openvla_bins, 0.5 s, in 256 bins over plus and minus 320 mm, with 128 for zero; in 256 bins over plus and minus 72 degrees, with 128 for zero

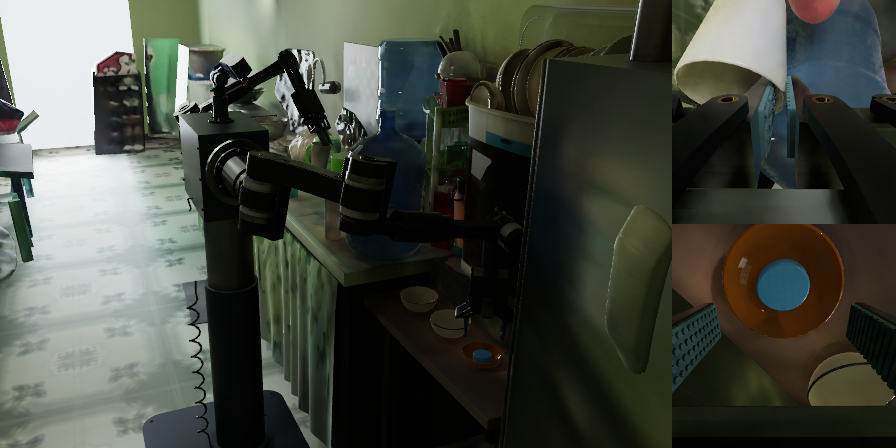R 384 290 1612, 5 84 54, -98 -7 20, 82. L -31 -278 2133, 42 89 -18, 62 -14 78, 7. Camera 908, 0 -94 -34

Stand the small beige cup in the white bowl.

128 128 128 128 128 128 255 125 189 75 151 131 146 2
